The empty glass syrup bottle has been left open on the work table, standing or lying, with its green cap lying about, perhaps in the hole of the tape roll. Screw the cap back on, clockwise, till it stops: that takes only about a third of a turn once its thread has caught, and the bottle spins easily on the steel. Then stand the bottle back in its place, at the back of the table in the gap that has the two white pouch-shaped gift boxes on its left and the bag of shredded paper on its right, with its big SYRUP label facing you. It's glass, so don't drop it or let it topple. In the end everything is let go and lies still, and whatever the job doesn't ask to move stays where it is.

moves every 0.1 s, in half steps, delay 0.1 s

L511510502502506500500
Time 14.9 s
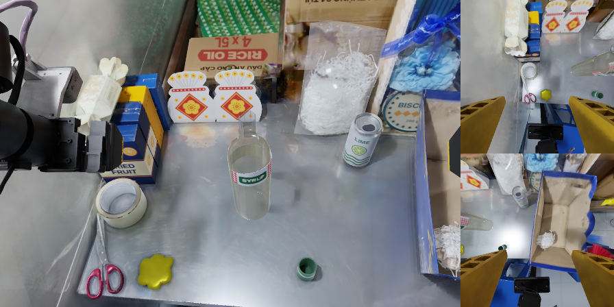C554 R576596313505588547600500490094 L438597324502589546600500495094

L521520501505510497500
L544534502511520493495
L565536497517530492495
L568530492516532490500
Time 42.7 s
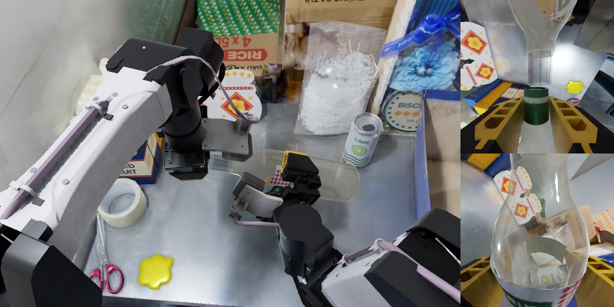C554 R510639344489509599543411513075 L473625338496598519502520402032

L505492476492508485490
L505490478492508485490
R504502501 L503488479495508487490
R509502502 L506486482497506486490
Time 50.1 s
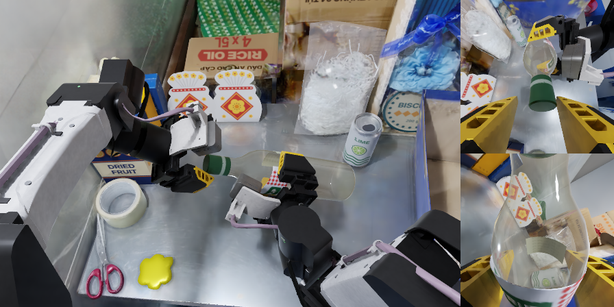C554 R509638343487508599543411513075 L481627338570571512502515401056

L515490484502514446500
L513498487465488457500
L509500488426464466500
L505500488395446473500
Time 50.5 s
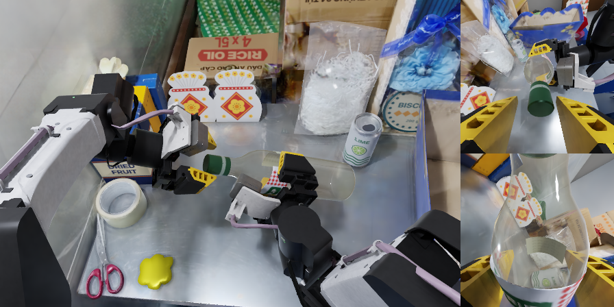C554 R509638343487508599543411513075 L483625337585551509504511401056

L502504491378436478500
L498508492368432480500
L498510492364430481500
L498512492362430481500
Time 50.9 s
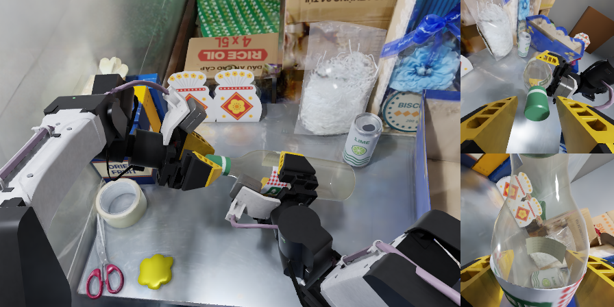C554 R509638343487508599543411513075 L484624336587548508531458415056

L498510492362430481500
L496510493362428481500
L496510493362428481500
L496510493360428482500
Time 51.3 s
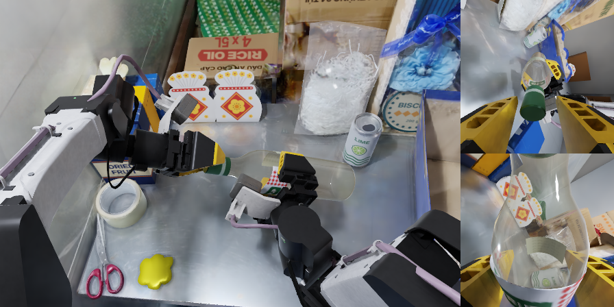C554 R509638343487508599543411513075 L484624337587548508547420462056

L498510492360428484500
L496510493360428484500
L496512493362428483500
L496512493362430483500
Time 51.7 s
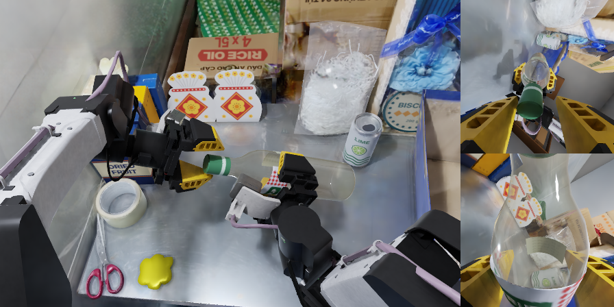C554 R509638343487508599543411513075 L484624337588547508540418541056

L496512491360428484500
L496512491360428484500
L496512491360428484500
L496512491396448488460
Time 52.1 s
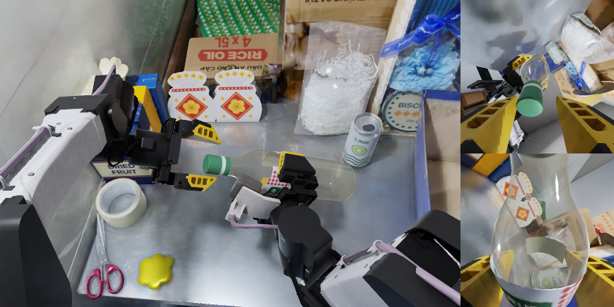C554 R509638343487508599543411513075 L484624337588547508513460591056

L496512491434466491460
L496512493464482494466
L496512493478490495470
L496512493486494495470
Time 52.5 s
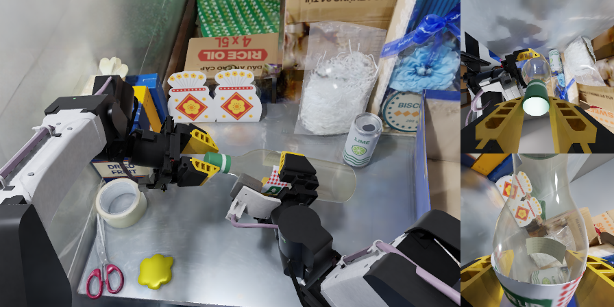C554 R509638343488508599544411513075 L484624337588547508496490599031

L496512493491496496470
L496510493493498497490
L499508494
L499506494
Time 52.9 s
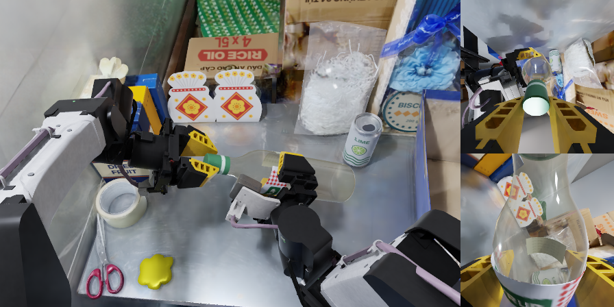C554 R509639343487509599543411514075 L483624337588546508493494600031

L499506496
L501506496
L501504496
L501504496
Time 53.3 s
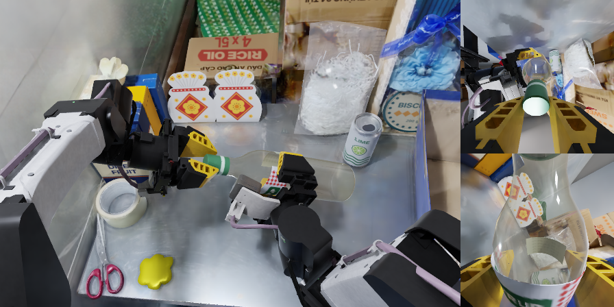C554 R509639343486509599542410514075 L483625336589546508493495600031

L501504498
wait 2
L500502498500500502528
L500502500500500502528
L498502500500500502522
L499492504
L499490506
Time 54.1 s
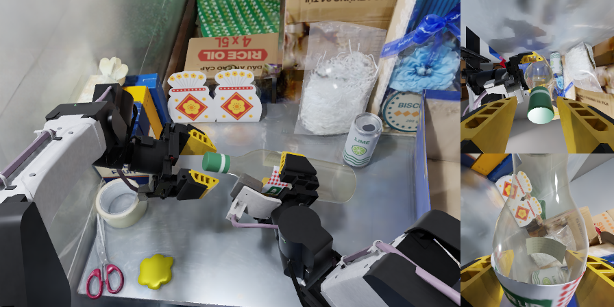C554 R509638343488508599544411513075 L483626336588547508493497600058

L501490506
L501490506
L501490506
L501490506
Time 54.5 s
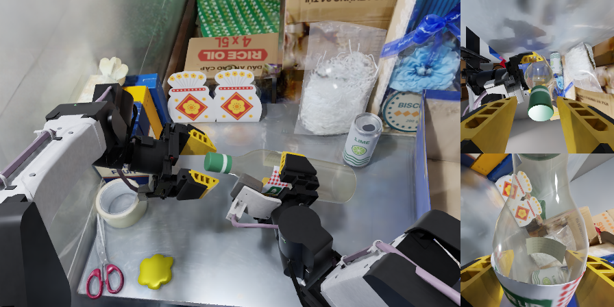C554 R509638343488508599545411513075 L483626336588547508493497600058

L501490506
L499492504
L500494502
L500496502
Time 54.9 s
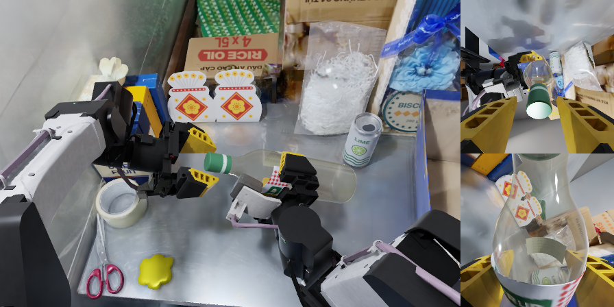C554 R509638343488508599544411513075 L483626336588547508493496600058

hold
hold
hold
hold
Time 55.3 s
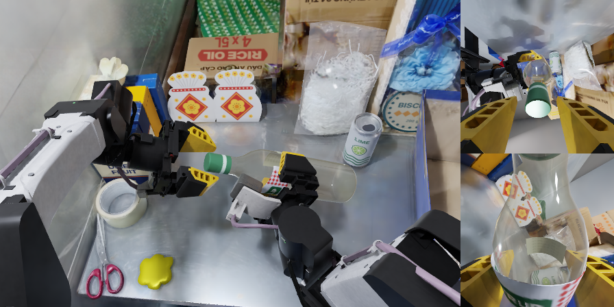C554 R509638343488508599543411513075 L483625336588547508493496600058

L504502501
L511506504
L514508505
L517512504
L512514499494498499500
L507514496491498498500
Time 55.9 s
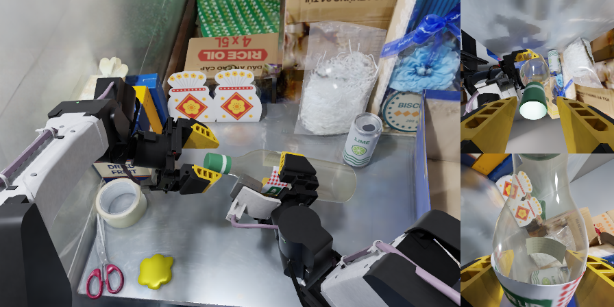C554 R509638343488508599543411513075 L484625338588546509494492599058

L504516493489498498500
L504516491490498500460
L504516491492500500460
L504516493492500500464
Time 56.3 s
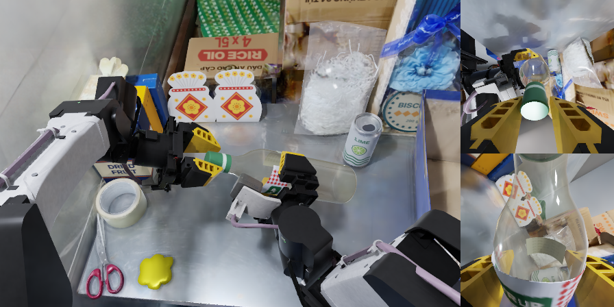C554 R509638343488508599543411513075 L485625338588546510493492599035

L503516493492500500469
L503516493492500500469
L503514493494500499469
L503512493494500499490
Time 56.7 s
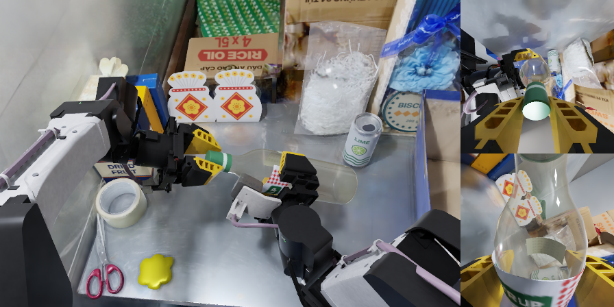C554 R510638343488509599543411513075 L485625338588546510493493600032

L503510493
L503510493
L503510493
L503510493
L503510493
L503508493
L503510493
L504510493509508502490
L507512494524516505490
L509512494551530506490
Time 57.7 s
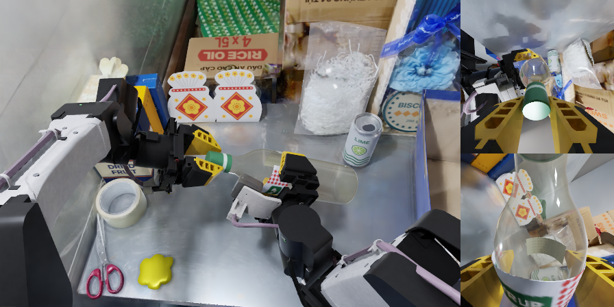C554 R510639343488509599543410513075 L485626338588546510493492599032

L509512494572540510490
L511512493589548512490
R496498499 L511514493598552514490
R495496497 L511514495602554515490
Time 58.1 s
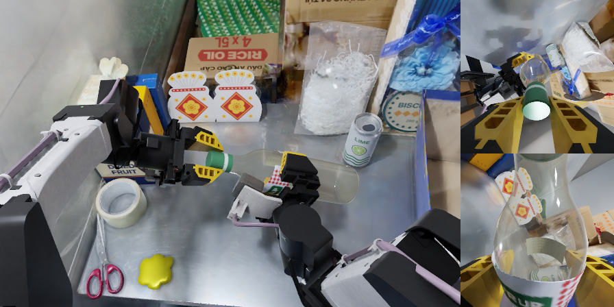C554 R510639343489509599542410513075 L485626338589544510506467594032

R493496497 L511512495605556516490
R491496498 L509512496609556517490
R491498496 L510514498611558519490
R489498496 L508514498614558520490
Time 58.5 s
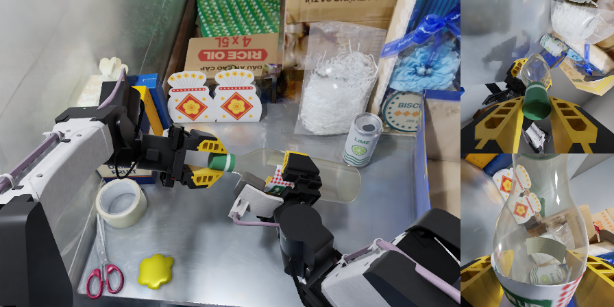C554 R512638344492508599543410511075 L486626337590542508527429564032

R485502495498492500490 L500500500500500500490
R481504496498488500490 L500500500500500500490
R481504496498488500490 L500502500494496501490
R483500496500490500490
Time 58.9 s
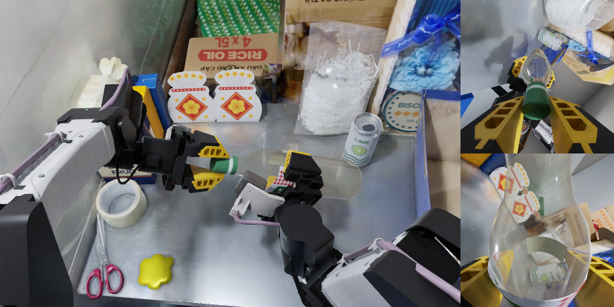C554 R512638344492508599544411511075 L487626336591541506531423555032

R483500496500492498490
R482498494500492498490
R483498496500492500490
R485498495500492500490
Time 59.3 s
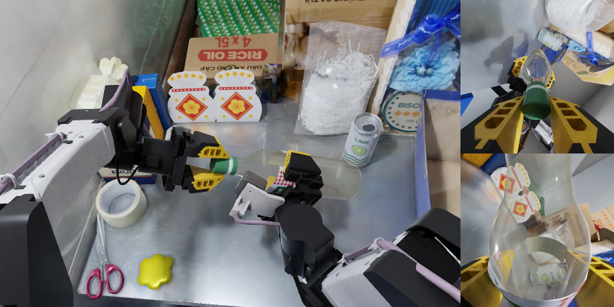C554 R512639344492509599544411511075 L487626336591541506530423556032

R485496495502492500490 L500496502
R485496495502492500490
R485498495500492498490 L500496502511504502490
R485498495500492498490 L500496502519508502490
R485496495502492500490 L500496502525510502490
R485496495502492500490 L500496502531514503490
R485498495500492498490 L500496502534516504490
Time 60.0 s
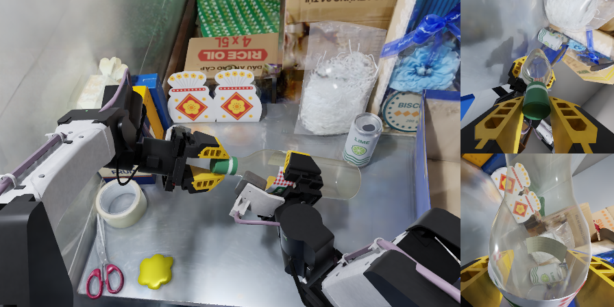C554 R512639344492509599544411511075 L487626336591541506531422554032

R485498495500492500490 L500496502540518505490
R487498497500494500490 L500500500500500500490
R491498496 L500500500
R491498496
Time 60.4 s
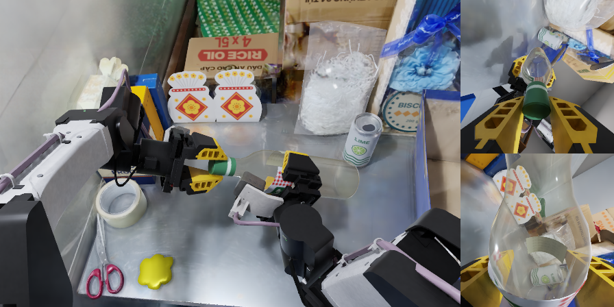C554 R511639344490509599543411512075 L486626335591540506531422554032

R491496496
R491496496
R491496496 L496496501
R491496496 L490494500
R491496498 L488492501
R495494497 L484488504506502501490
R500494500 L483486506508502500490
R504494501 L484484510510502500490
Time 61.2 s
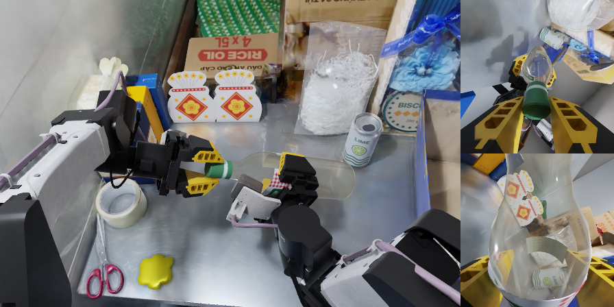C554 R509639343487510599543411514075 L485626334591540506530423556032

R509494502 L489486513511502502490
R511494504 L491486514511502502490
R511494504501506498490 L491486514511502502490
R511494504 L491486514513500501490
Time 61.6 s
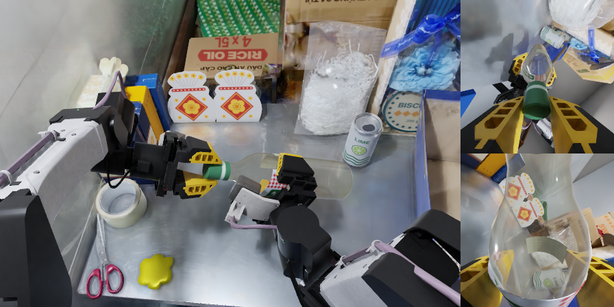C554 R508639343486510599543411515075 L484626333592539504530423556032

R511494504 L493486514513500503490
R511494504 L493486514511500504490
R511496504 L495486512511500504490
R509498504 L495490512509500504490
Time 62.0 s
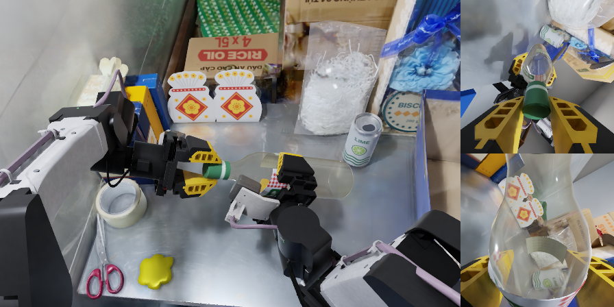C554 R508638343486509599543411514075 L484625333592539504530423556032

R509502502 L495492512509500502490
R507504503 L494494510507500503490
R506508501 L494498508507498503490
R506510499 L494500508
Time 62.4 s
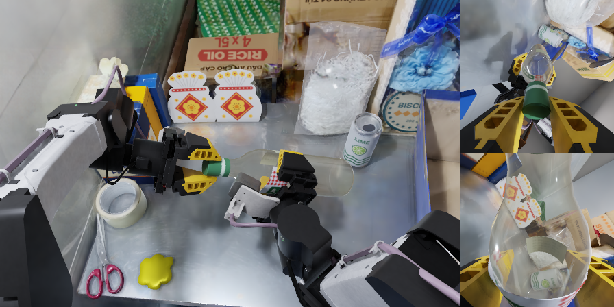C554 R508637343487508599543411513075 L484624334592539504531422554032

R506510499 L495500505
R503510497 L495500505
R503510497 L499500502502500501533
R503510497 L502500500502502500533
R503510497 L494496499502502500526
R501510498 L490492494
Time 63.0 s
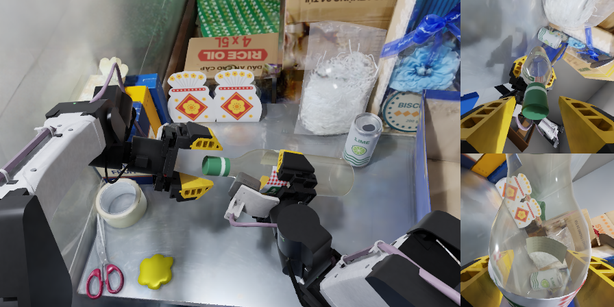C554 R508637343487508599543411513075 L483624335591541505532421552063

R506512499 L471486492
R512514499 L459480491
R517508504497500505490 L449476494
R523502511498500509490 L448476496507502494500
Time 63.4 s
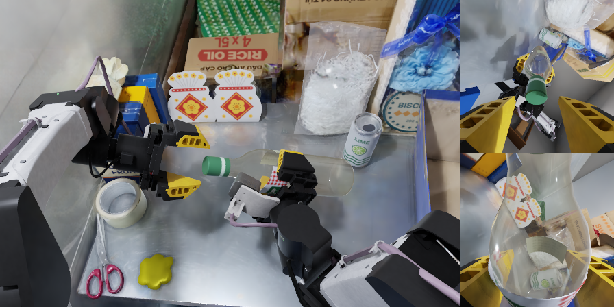C554 R509637343487508599543411513075 L477621334591541504532423555064

R517474527497500523490 L463482499509504496500
R507448537496498536490 L477488499509504496500
R496442534500498535490 L493494497505504497500
R486416544507496546490 L501498496
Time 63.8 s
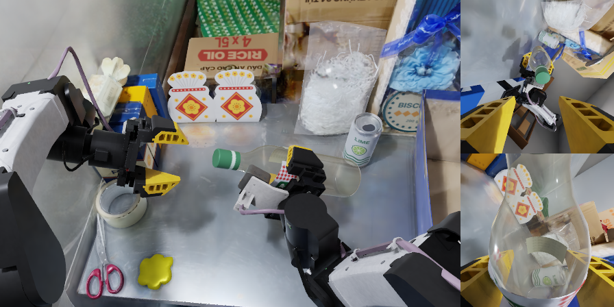C554 R513637346488513598548414517075 L470619334591541505533421552064

R483412549505496548490 L505498495497500495500
R490428544504498542490 L505498495494500493500
R491422549503498549490 L505498495492498494500
R493418555502498553490 L505498495492498494500
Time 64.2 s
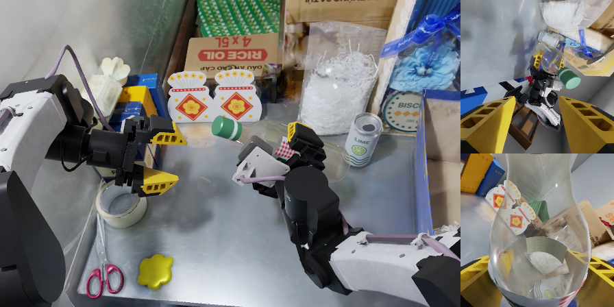C554 R511629352485511598562424518075 L470618334591542505534420549064

R495418565502498561490 L505498497494498493500
R493418567504498567490 L505498497494498493500
R493438567502496567490 L505498497494498493500
R495466567497494564490 L503500497495498495500
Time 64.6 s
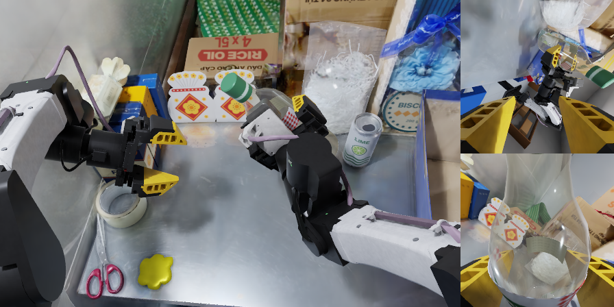C554 R511618361484507598579442517075 L470618334591541505533420550064

R496500569492494563490 L503502497
R498522568490492562490 L503504497
R500532568490492562490 L501504496
R501526564493492559490 L501504498
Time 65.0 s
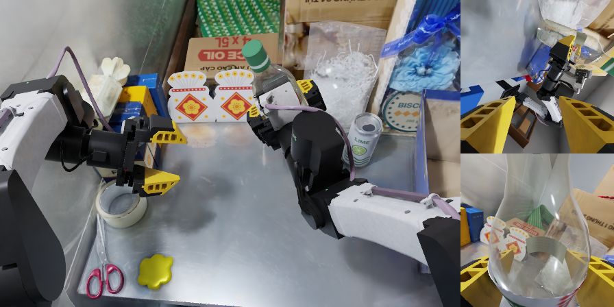C554 R512618370481506598592466519075 L470618334592539505531420551064

R497512550495494548490
R496506542497494540490
R495504538500494533490
R497506538501496529490
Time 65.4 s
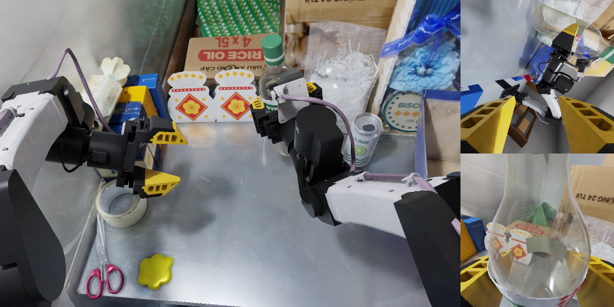C554 R513623376479506598596484521075 L470618334592539505531420552064

R498508535501498522490
R500508533501498520490
R499502529502498518490
R499500529502498516490
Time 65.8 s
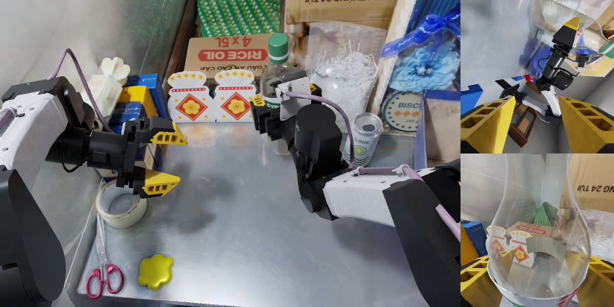C554 R513625379478505597597493523075 L470618334592539505531421552064

R499500529503498514490
R499502531503498512490
R500500527502498510490
R499498521502500510490
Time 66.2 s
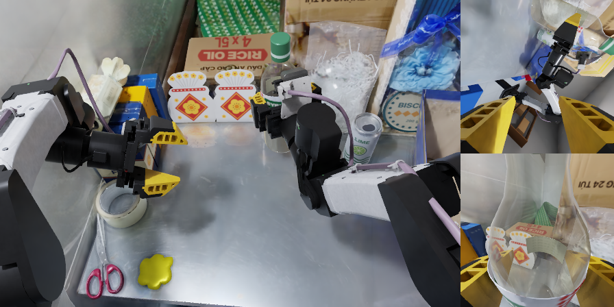C554 R513626381477505597597495523075 L470618334592539505531421552064

R498494519502500510490
R498494517502500510490
R498494517502500510490
R498496517502500510490
R499496515502500508490
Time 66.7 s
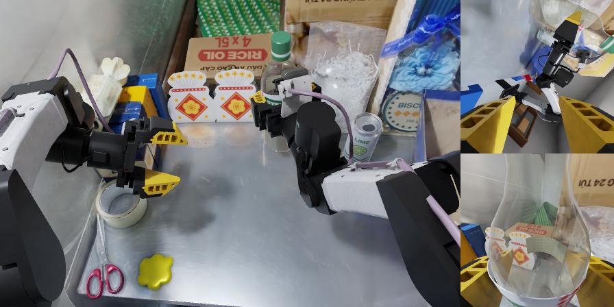C554 R513626382477504597597497523075 L470618334592539505531421552064

R500498508
R501498504
hold
hold
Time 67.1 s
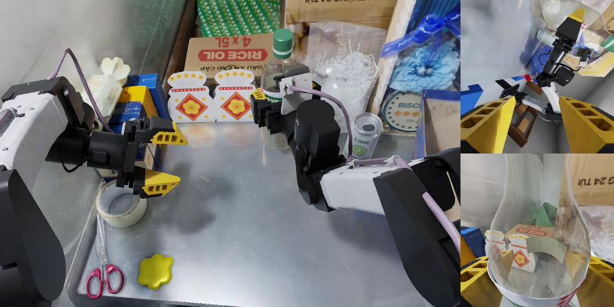C554 R513626383477503597597500523075 L470618334592539505531421552064

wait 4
R501502512
R501504522
R503508547498500499490
R505514563493500497490
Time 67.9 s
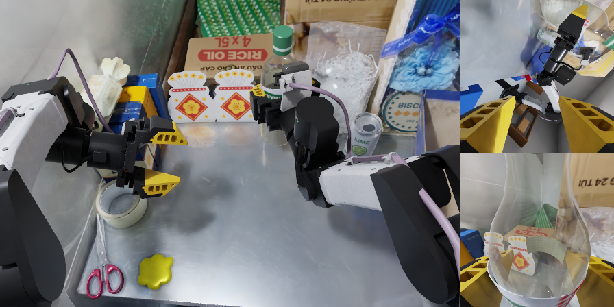C554 R513626386477502597597500523075 L470618334592539505531421552064

R506520570493500497490
R505520565495498497490
R502514543
R498514533
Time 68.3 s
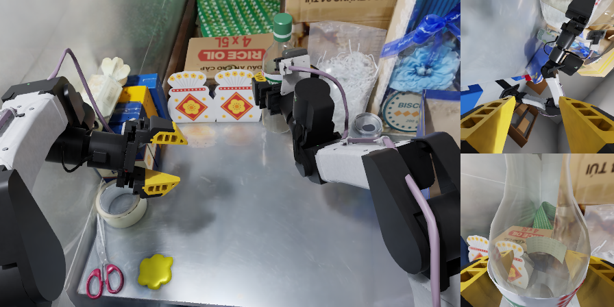C554 R515628398478505597598500522075 L470618334592539505531421552064

R494510528
R494510528
R499518521
R501520514
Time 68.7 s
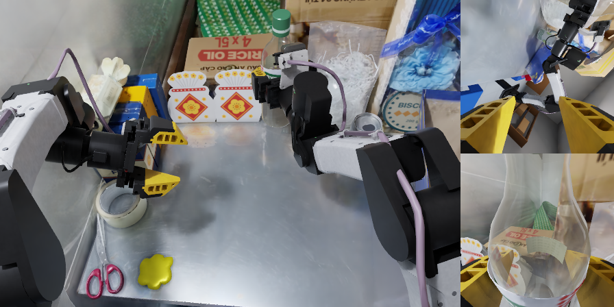C554 R515630403477504597597500523075 L470618334592539505531421552064

R500520508
R499518504
R499516502
R498512500
